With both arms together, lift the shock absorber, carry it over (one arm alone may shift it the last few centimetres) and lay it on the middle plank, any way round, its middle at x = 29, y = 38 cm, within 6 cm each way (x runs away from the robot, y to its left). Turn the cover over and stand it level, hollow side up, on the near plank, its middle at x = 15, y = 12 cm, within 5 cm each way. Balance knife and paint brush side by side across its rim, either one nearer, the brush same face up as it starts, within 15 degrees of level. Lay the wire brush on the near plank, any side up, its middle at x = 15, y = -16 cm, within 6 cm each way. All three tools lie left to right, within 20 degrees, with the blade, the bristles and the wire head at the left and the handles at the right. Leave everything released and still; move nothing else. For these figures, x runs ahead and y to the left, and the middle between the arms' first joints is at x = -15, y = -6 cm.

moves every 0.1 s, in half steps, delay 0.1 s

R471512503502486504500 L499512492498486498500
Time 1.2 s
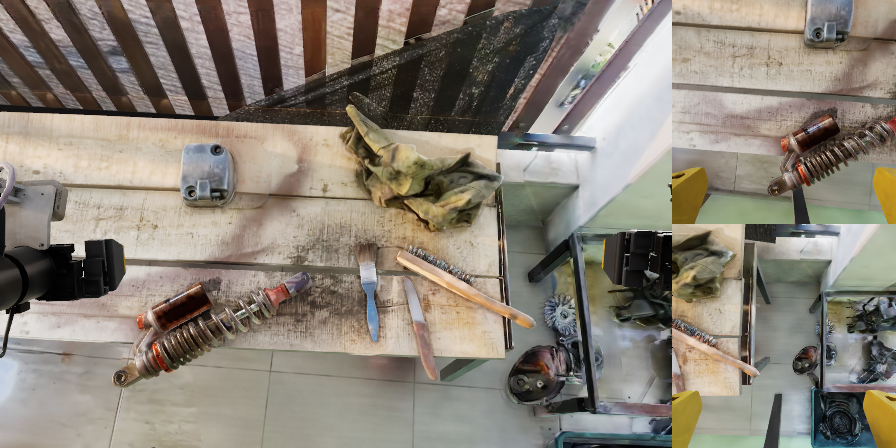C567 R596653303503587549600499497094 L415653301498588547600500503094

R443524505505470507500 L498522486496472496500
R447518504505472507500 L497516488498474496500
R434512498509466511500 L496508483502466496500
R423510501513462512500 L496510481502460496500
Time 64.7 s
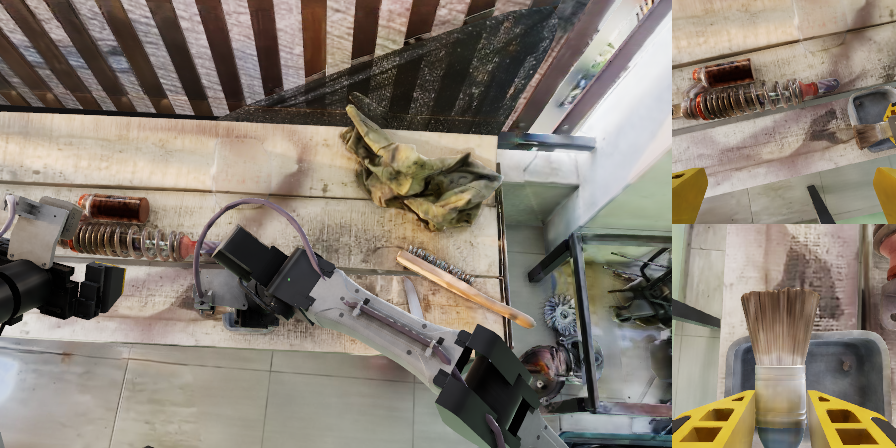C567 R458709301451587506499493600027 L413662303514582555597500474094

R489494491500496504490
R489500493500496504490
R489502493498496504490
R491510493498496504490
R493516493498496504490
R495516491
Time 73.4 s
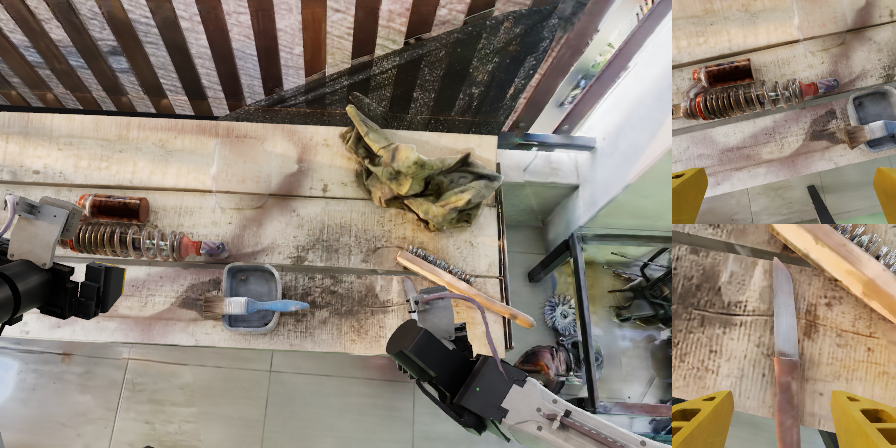C567 R533716291491583555599500517056 L413662303514582555597500474094

R510542499498496496500
R506532499498494496500
R502526498
R502522500
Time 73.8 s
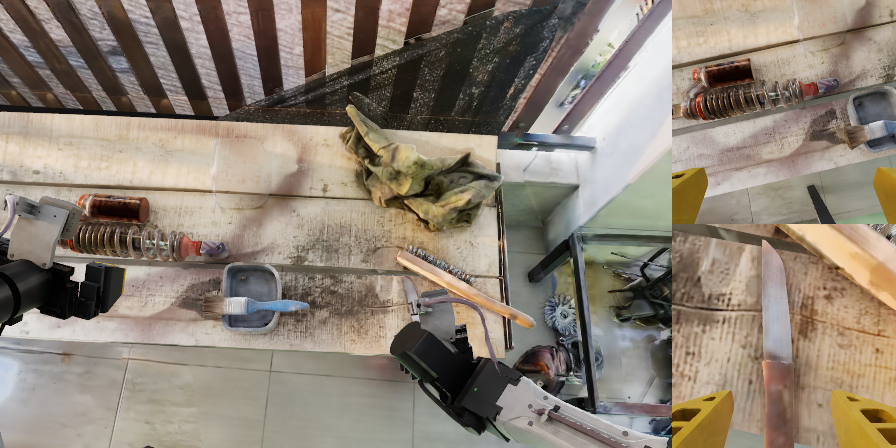C567 R534721291492583555598498518056 L413662303514582555597500474094

R500522498
R502518498
R500518498
R500518498
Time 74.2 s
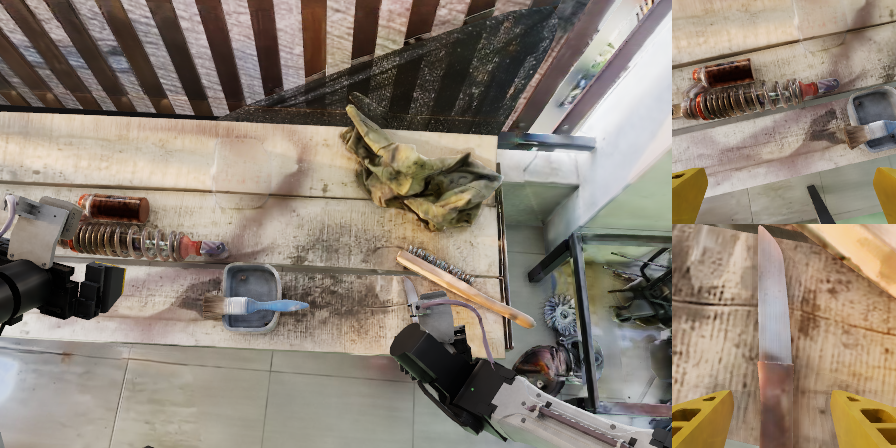C567 R534724291492583555598498518056 L413662303514582555597500474094

R500518498
R500512498
R500508498
R500508496
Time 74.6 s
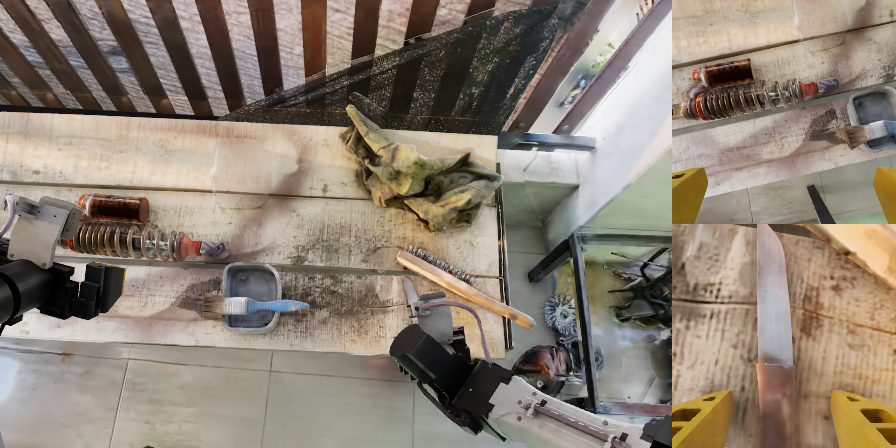C567 R534726292491583556598498518056 L413662303514582555597500474094

R500508496
R500508496
R500508496
R500508496
R502508496
R502508496496498500460
R502508496496498500460
R501506494496498500464
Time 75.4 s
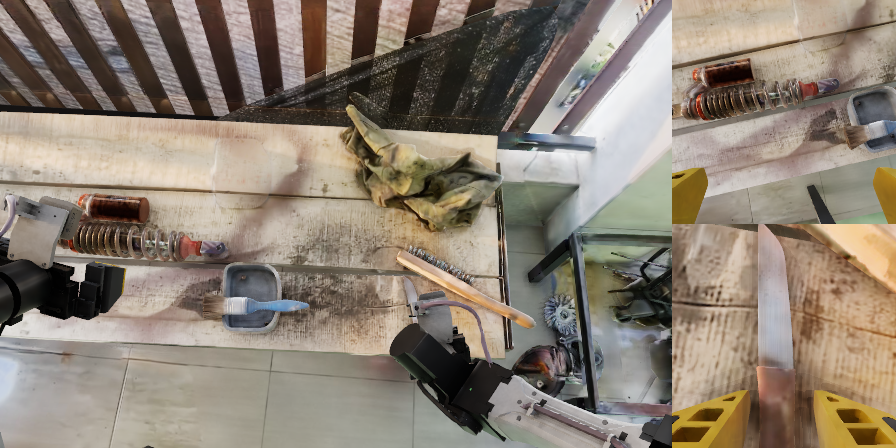C567 R534726292491582556598498518021 L413662303514582555597500474094

R501506494496498500479
R501506494496498500480
R501506494496498500480
R499462494
R499416494
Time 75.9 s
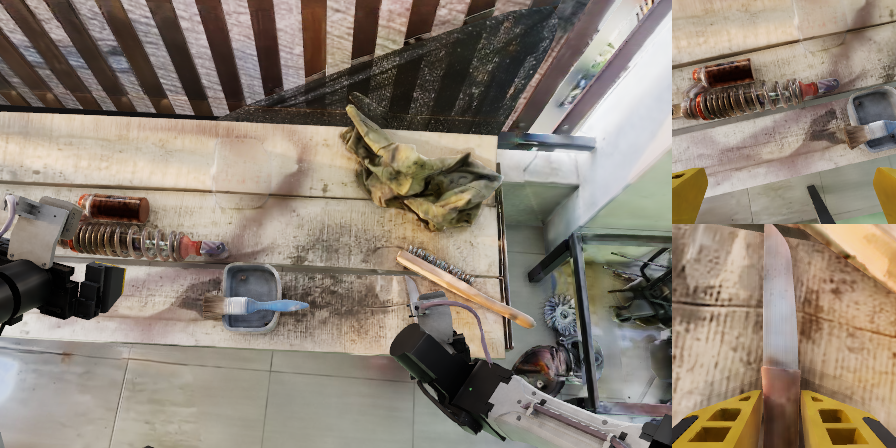C567 R535726291493583555598496518021 L413662303514582555597500474094

R473388507502488504490
R434366533512480518490
R413380540512468518490
R412404532507460513490
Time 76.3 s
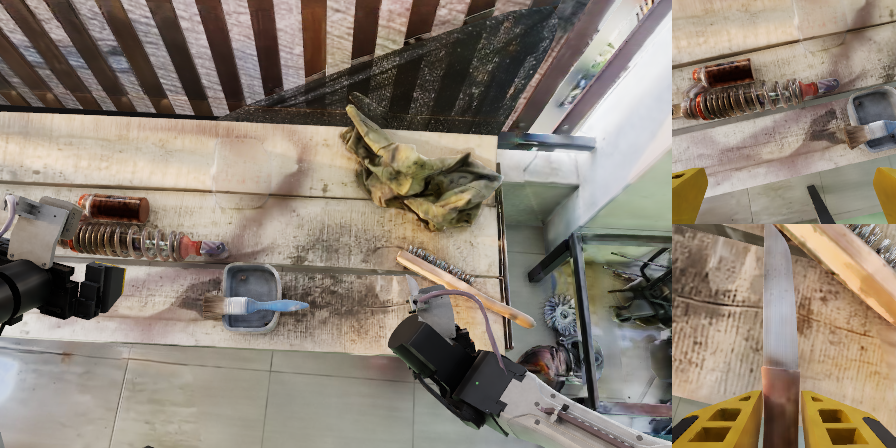C567 R533714291493586551597494524021 L413662303514582555597500474094

R406422529505454511490
R404438527503450506490
R427454518504460504490
R427454520504458504490
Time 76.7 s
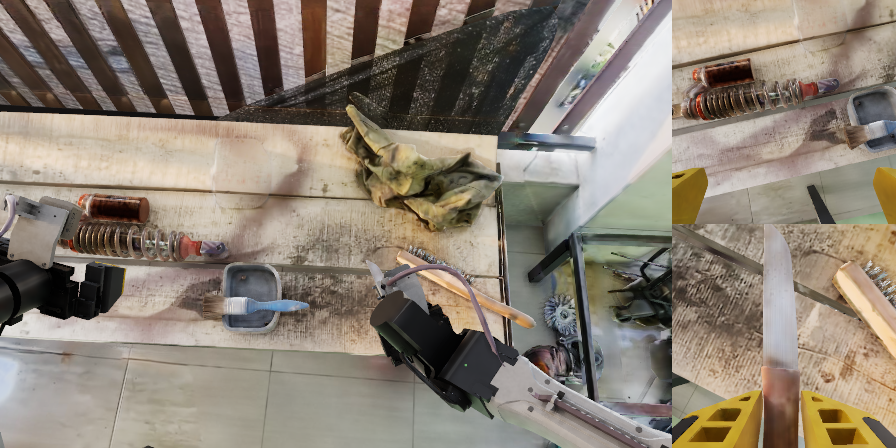C567 R520706296479585549590497543021 L413662303514582555597500474094

R419450523504454504490
R429452522504462504490
R425454522504458504490
R419456523504454504490
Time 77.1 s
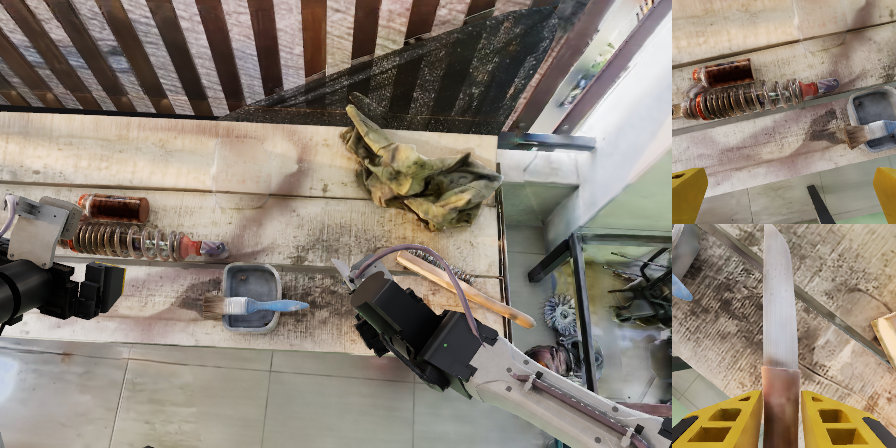C567 R511703298471585543580497560021 L413662303514582555597500474094

R431458520505464507490
R427462520506460505490
R419464521504454502490
R402464529506448503490
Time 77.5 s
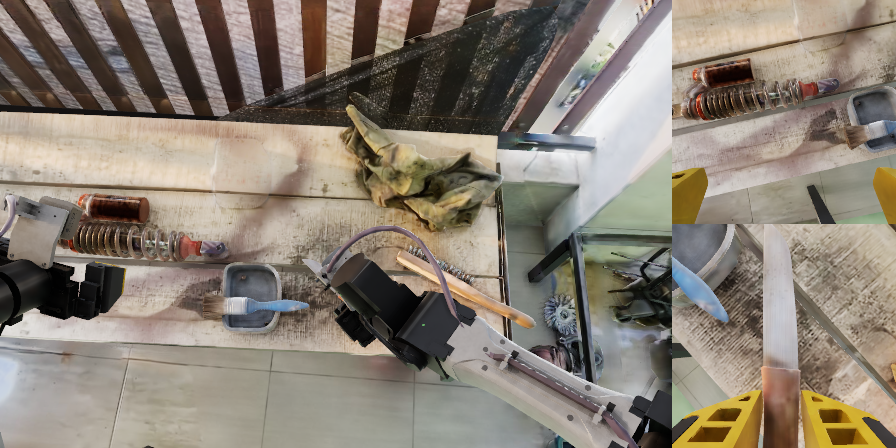C567 R500701302464586536566496575021 L413662303514582555597500474094

R398466526506444503490
R399466524506442503490
R397466522506440503490
R397466522506438505490
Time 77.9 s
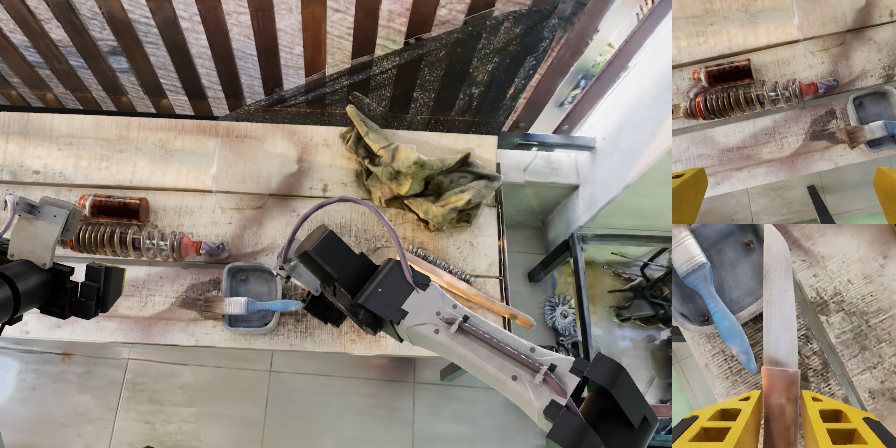C567 R487702306460588526547495588021 L413662303514582555597500474094

R395466520506438505490
R399468519507440505490
R406472515507444507490
R431472508507458509490
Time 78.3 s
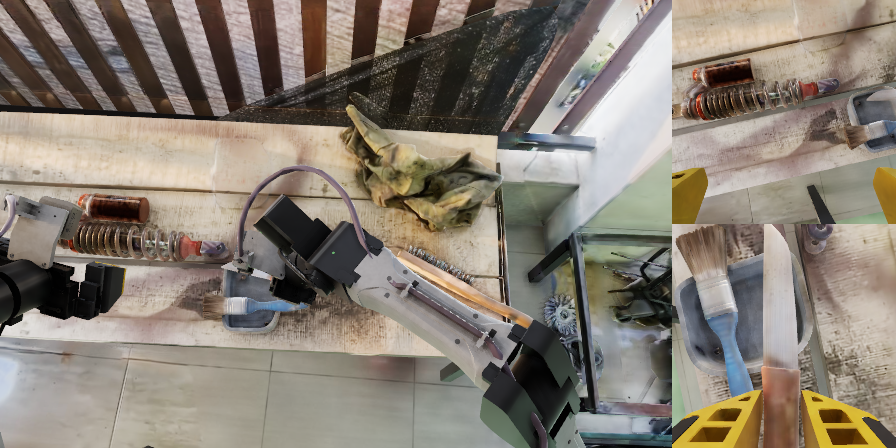C567 R473702311458590514522495598021 L413662303514582555597500474094

R441480505505464511490
R449484502503470508490
R449488502505474509490
R464496498503480508490
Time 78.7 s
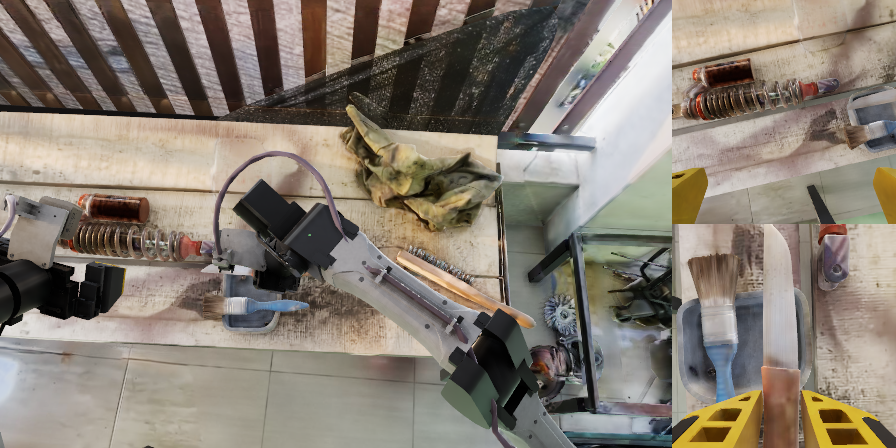C567 R465703314456590507505494600021 L413662303514582555597500474094

R473498491503486508490
R477492489501490508490
R481496490501492508490
R485504486499492506490
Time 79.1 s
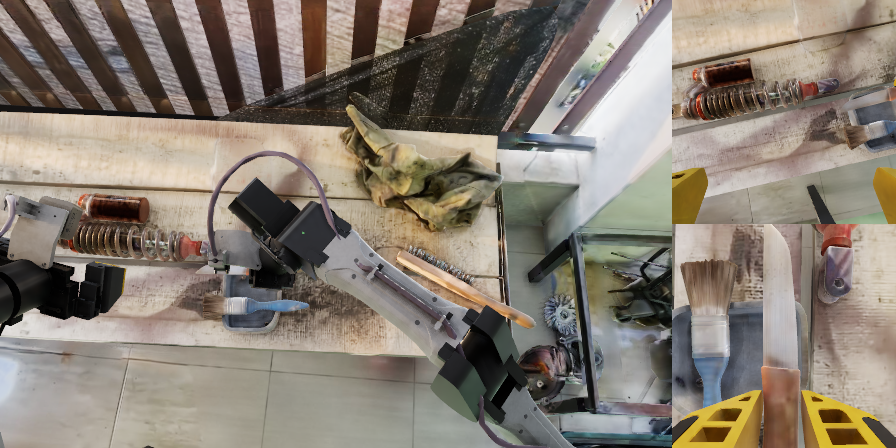C567 R464705315455589507501493600021 L413662303514582555597500474094

R488510484498492504490
R488500484498494504490
R485492488499494506490
R485492486499494506490
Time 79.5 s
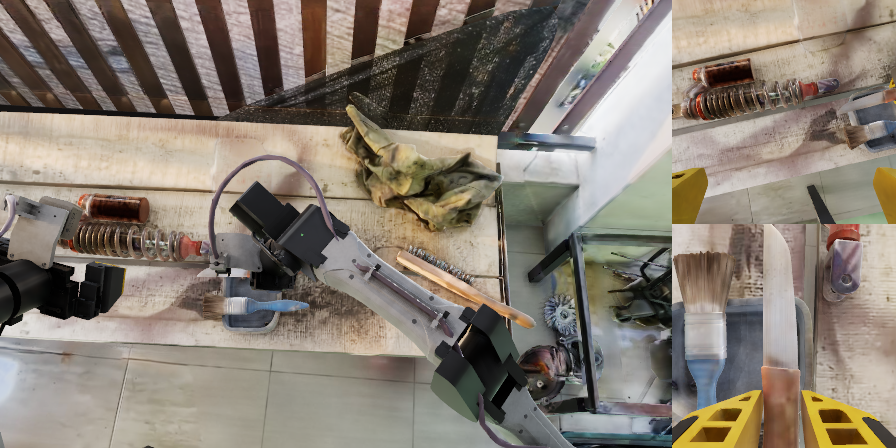C567 R464707315455589507501493600021 L413662303514582555597500474094

R485492486499494506490
R487490486497494506490
R487486486499494506490
R485486486499494506490
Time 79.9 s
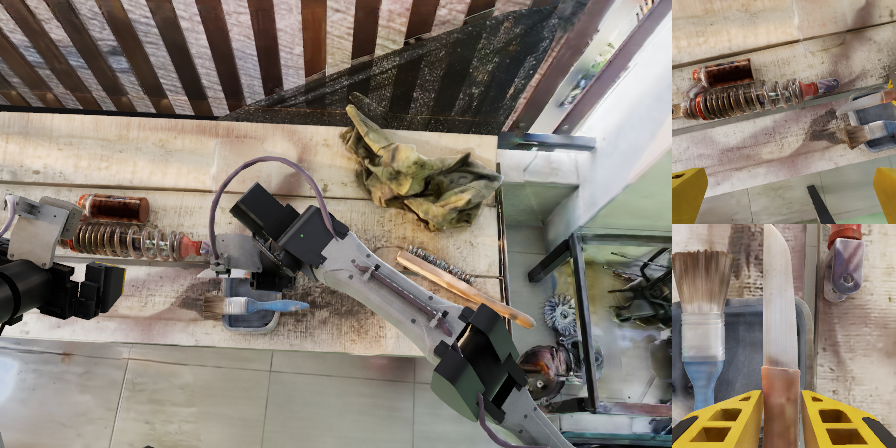C567 R463708315455589506500493600021 L413662303514582555597500474094

R487486486499496506490
R487484486499496506490
R487484486499496506490
R487480486499496506490
R487480486499496506490
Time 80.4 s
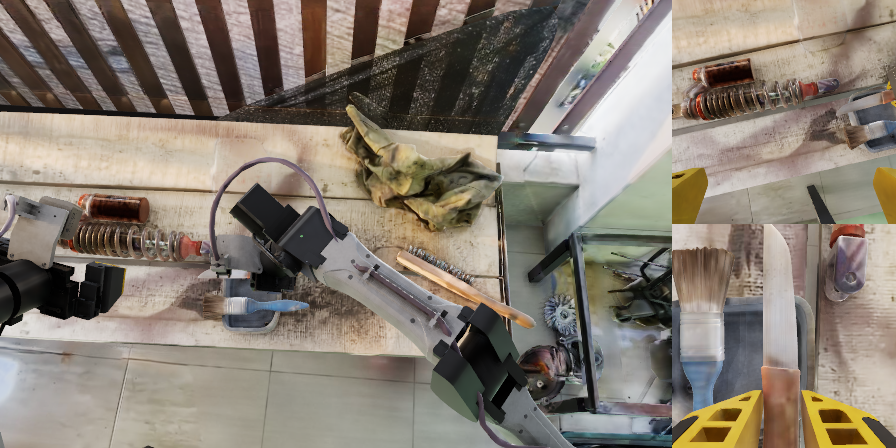C567 R463709315455589506500493600021 L413662303514582555597500474094

R487480488499496506490
R487480488499496506490
R487480488499496506490
R485480488499496506490
R485480488499496506490
R487480488499496506490
R487480488499496506490
R487480488499496506490
R487480490499496506490
R487480490501496506490
R487480490501496506490
R489480491502496504490
R489480491502496504490
R489480491501496506490
R487486490501496506490
R489492491502496504490
R491496489
R491500489
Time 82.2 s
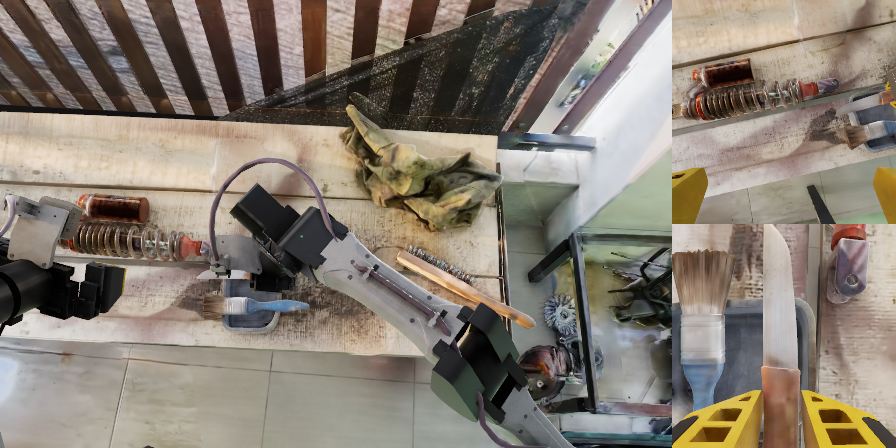C567 R463710315455589506500493600021 L413662303514582555597500474094

R491502489
R491498489500496504490
R491496489502496504490
R489496489501496506490
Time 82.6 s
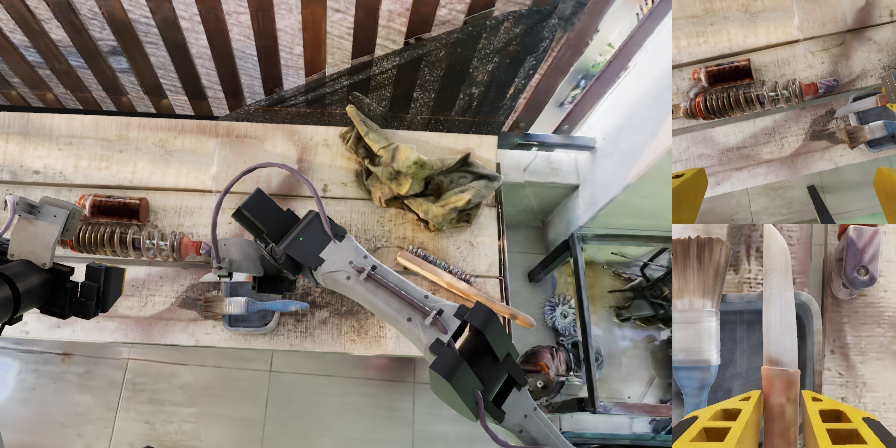C567 R463713315455589506500494600021 L413662303514582555597500474094

R491496489502496504490
R500500500500500500490
R500500500
hold
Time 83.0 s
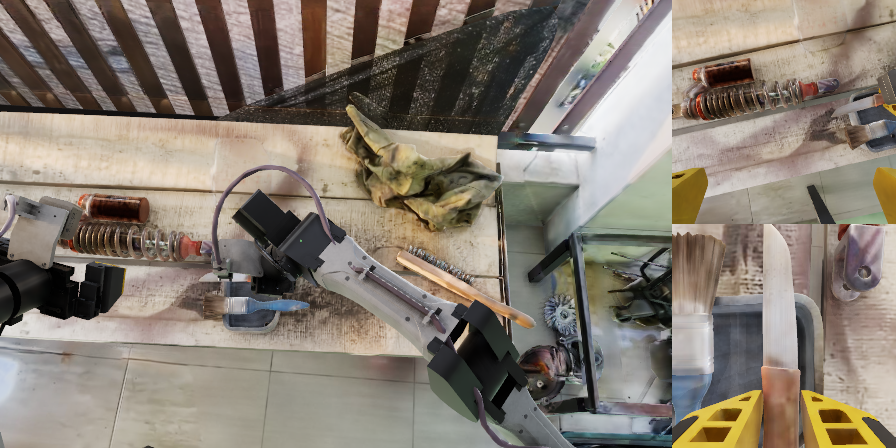C567 R463714315454589506500493600021 L413662303514582555597500474094

hold
R498498500500500500516
R498498500500500500516
R498498500500500500513
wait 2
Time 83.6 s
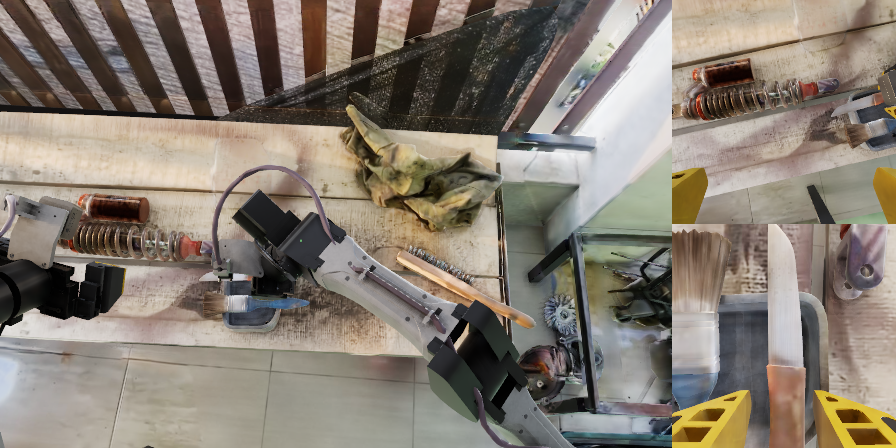C567 R463714315454589505500494600035 L413662303514582555597500474094

hold
R502458504
R503416506
R521404512504504504500
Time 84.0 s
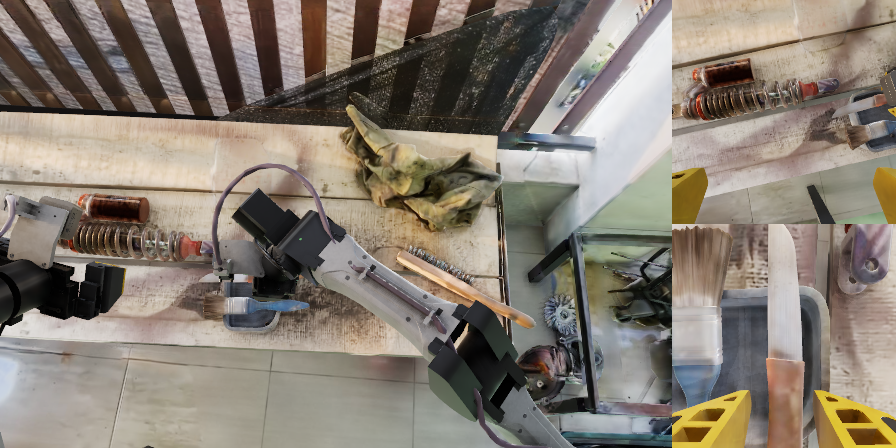C567 R464712313457590503499496600035 L413662303514582555597500474094

R539412513507508509500
R572438506504512502500
R588432506504516504500
R580428507507516507500
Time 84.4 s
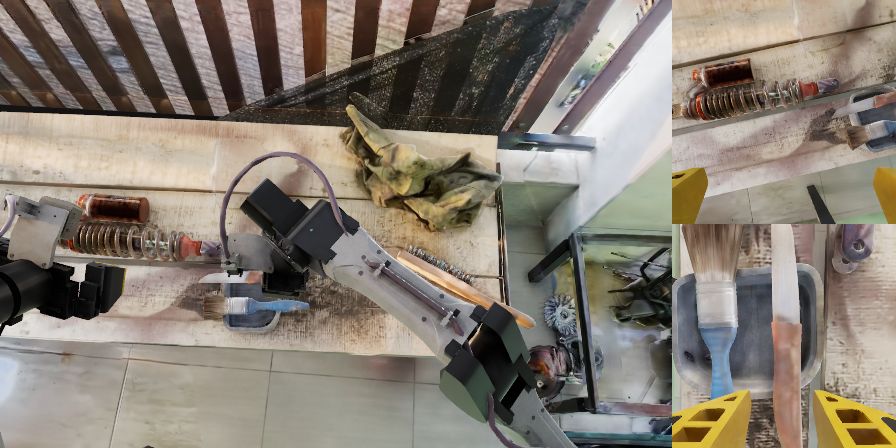C567 R471706313459591503502498600035 L413662303514582555597500474094

R580438503507516507506
R585454498506516505506
R593466497502516502500
R566466502504514502500
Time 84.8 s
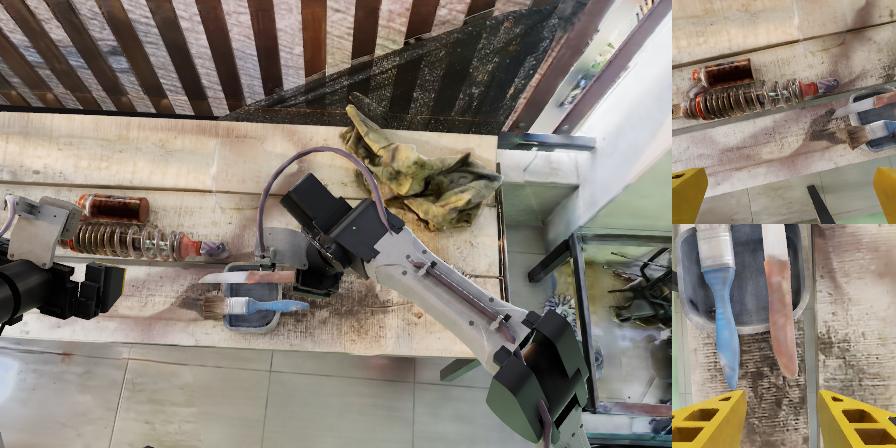C567 R487702313460592505510499599040 L413662303514582555597500474094

R564464503506514505500
R571466498506514505500
R587466494504516502500
R564462501506512505500
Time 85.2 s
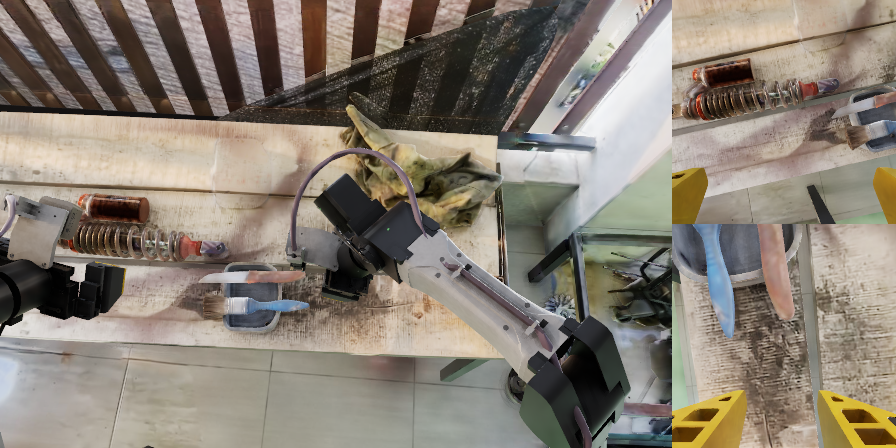C567 R496702312462592506516500599040 L413662303514582555597500474094

R562464501507512505505
R571472496506512503505
R587476494504514500500
R563472499506510503500
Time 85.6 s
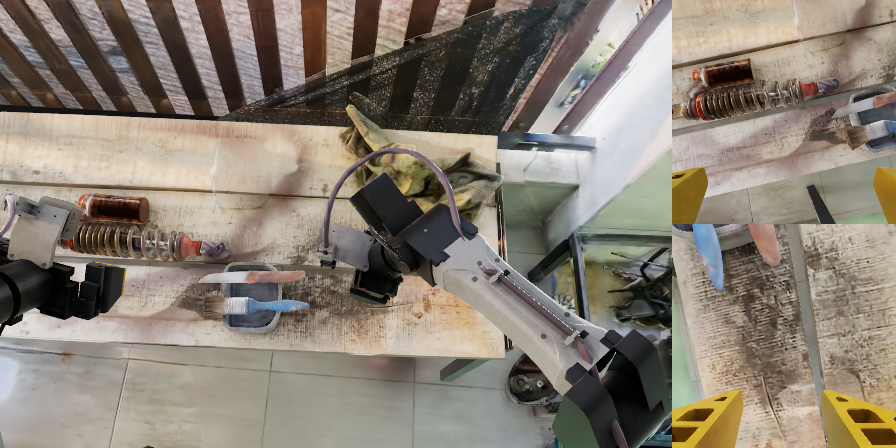C567 R508701311463593508523501597044 L413662303514582555597500474094

R563472497508510503500
R571476492506510503500
R589478492506512501500
R564474499508508503500
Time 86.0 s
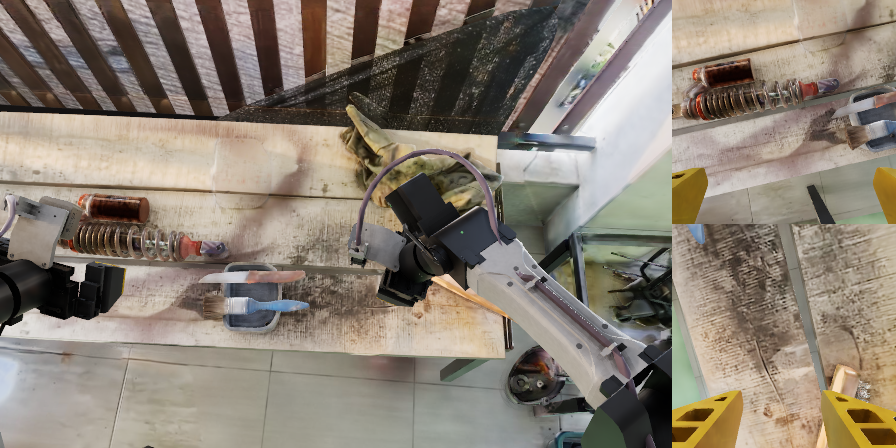C567 R521700311465593510531501595045 L413662303514582555597500474094

R563476495506508503505
R570482488504508500505
R588484486502510500500
R562480489504506502500
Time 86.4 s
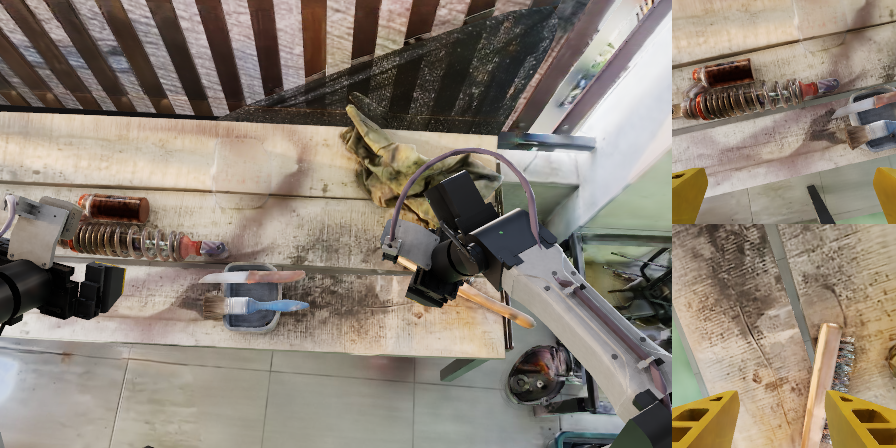C567 R531699311467594512536501593049 L413662303514582555597500474094

R560482489504506502500
R566486486504506502500
R584486484502510500500
R586490486504510500500
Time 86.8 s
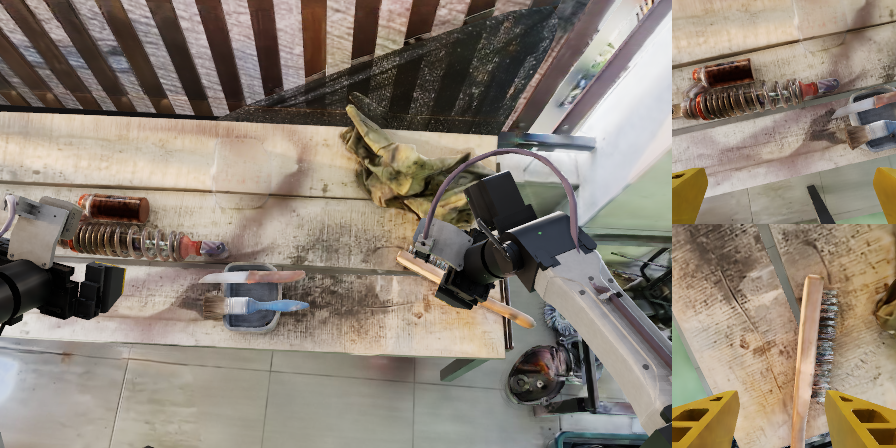C567 R543699311469594513542501591049 L413662303514582555597500474094

R580498485504508502500
R558502485
R542512485504502502505
R530518485504500502505
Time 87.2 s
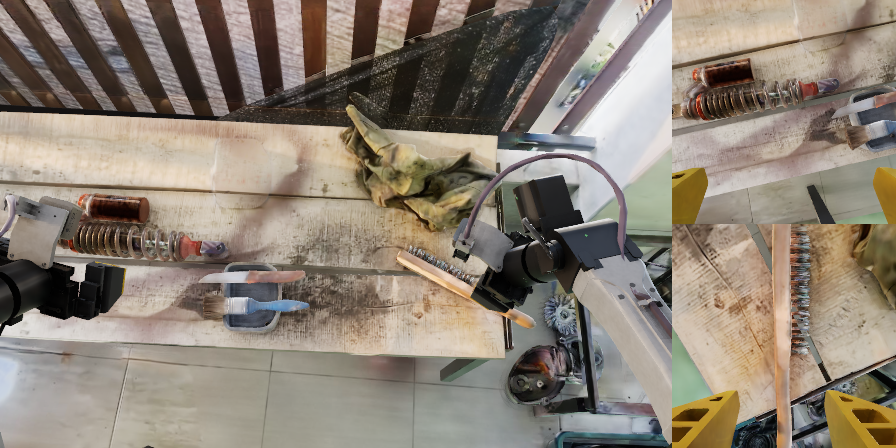C567 R556701309472595514549502587051 L413662303514582555597500474094

R527518489506500503500
R517516494506500505500
R505514494507498505500
R499512494506498505500
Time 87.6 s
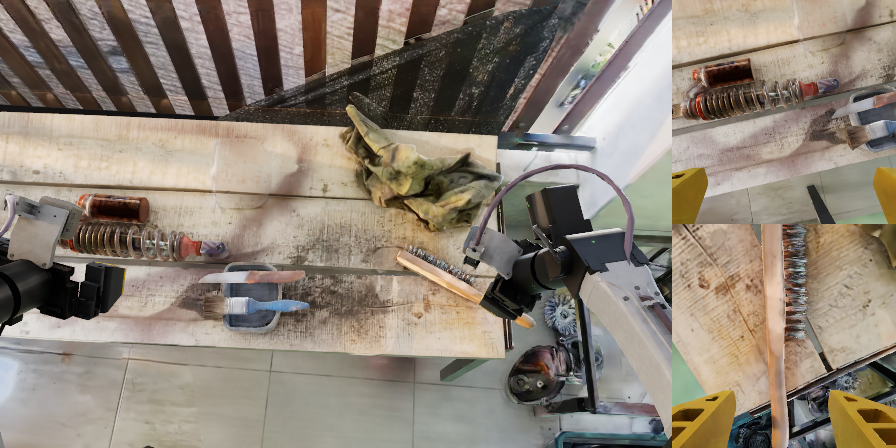C567 R560706309472595514550501587053 L413662303514582555597500474094

R499510492504498504500
R499508494506498505500
R498510496506500505500
R499512494
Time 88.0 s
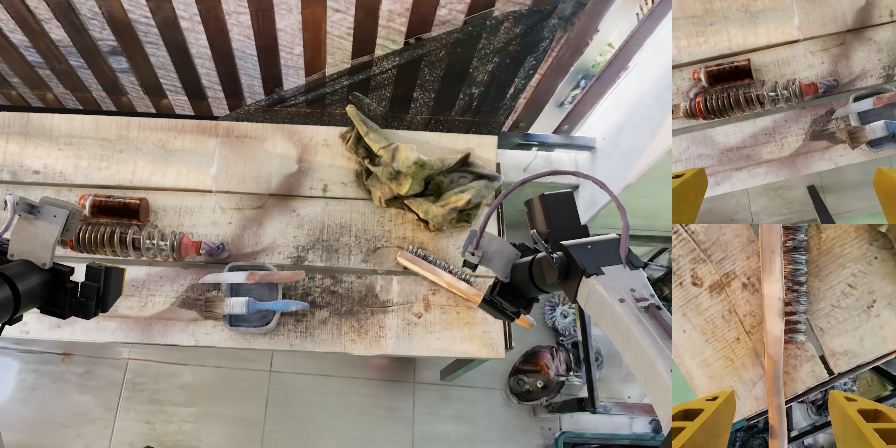C567 R560708309472595515549501587053 L413662303514582555597500474094

R499510494
R499506494
R499502494
R498498496
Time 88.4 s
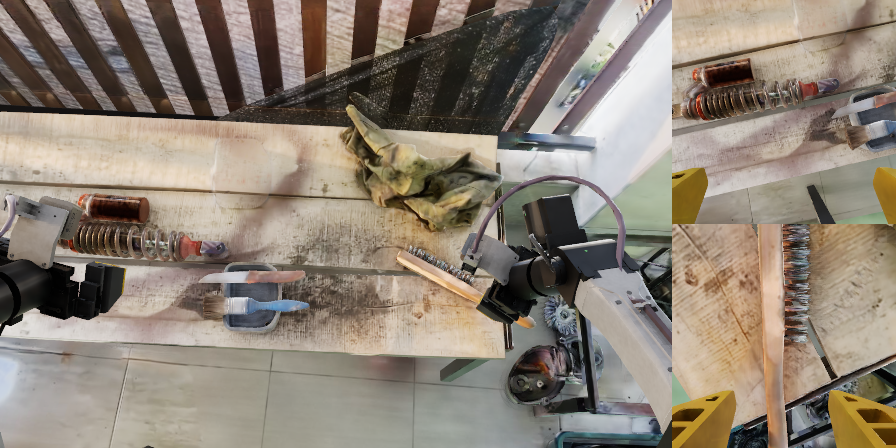C567 R560710308472595516549500587053 L413662303514582555597500474094

R498498496
R498498496
R498498496
R498498496
R498498496
R498496496
R498492498
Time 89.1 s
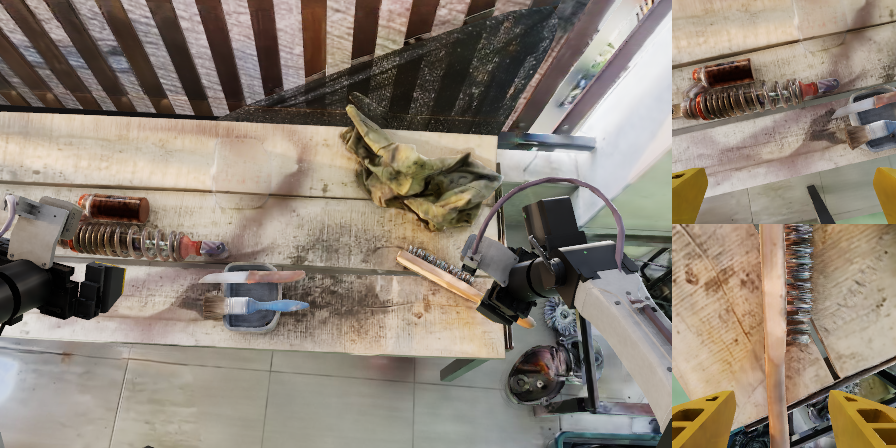C567 R560711308471595515549501587053 L413662303514582555597500474094

R498490500
R500492500
R500496500
R500496500
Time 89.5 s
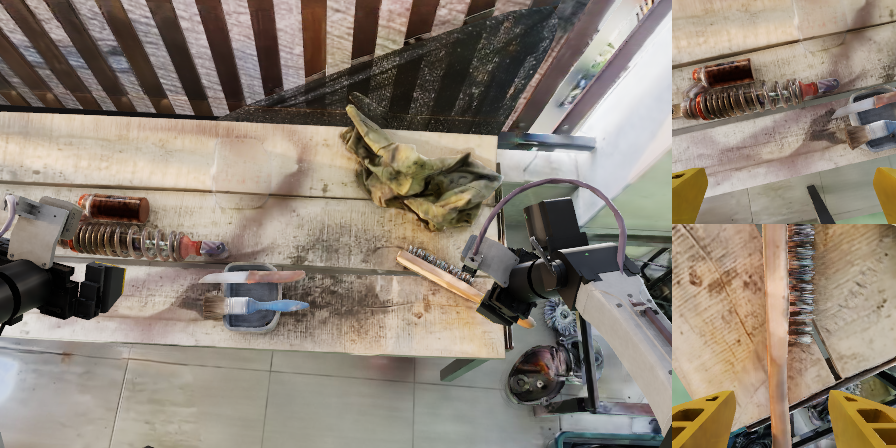C567 R560711308470594516549501587053 L413662303514582555597500474094

R500496502
R500494502
R500494502
R500494502
R500494502
R500494502
R500494502
R500496502
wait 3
R502512496500498500500
R505528491500496500500
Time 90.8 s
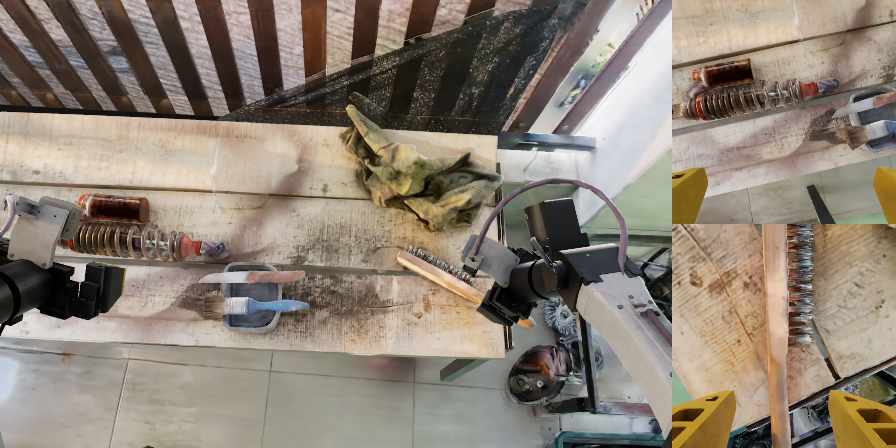C567 R560710308470594517549500587053 L413662303514582555597500474094

R506542485
R504548482
R501534488
R501532490
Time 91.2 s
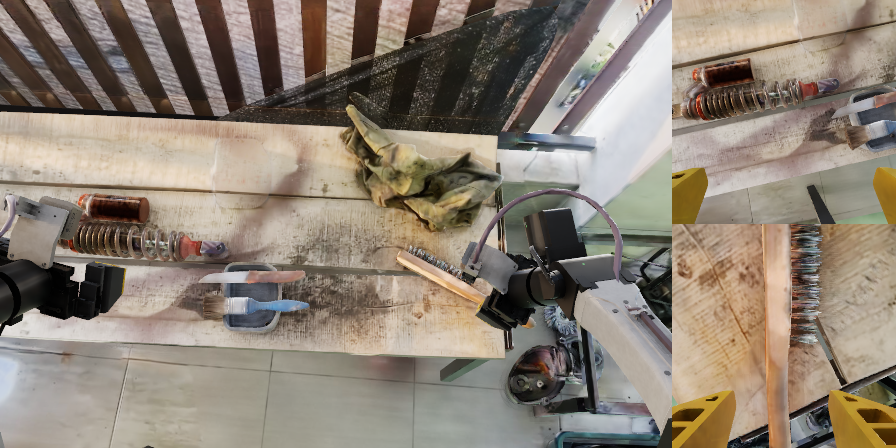C567 R560715307470594518548499588053 L413662303514582555597500474094

R501534492
R501536490494498499500
R501536490492498499500
R501538490492498499500
